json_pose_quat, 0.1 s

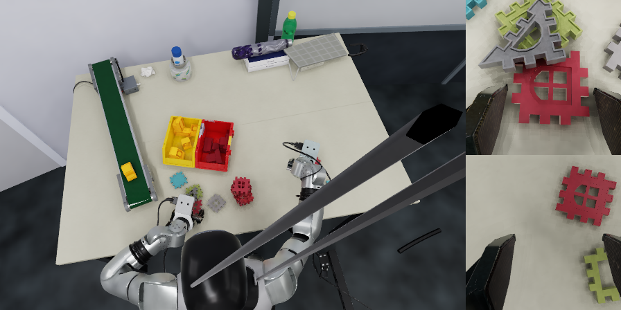R 372 -300 59, 54 -25 -80, -42 -91 0, 62. L 267 82 11, 66 -23 -71, -33 -95 1, 62. Camera -29 -40 1004, 44 -3 -90, -9 -100 -1
{"right": {"position": [0.372, -0.300, 0.059], "rotation": [0.066, 0.927, -0.205, 0.306], "gripper": 0.062}, "left": {"position": [0.267, 0.082, 0.011], "rotation": [0.066, 0.913, -0.152, 0.372], "gripper": 0.062}}

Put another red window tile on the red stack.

{"right": {"position": [0.382, -0.328, 0.046], "rotation": [0.082, 0.894, -0.301, 0.322], "gripper": 0.063}, "left": {"rotation": [0.066, 0.913, -0.153, 0.372], "gripper": 0.063}}
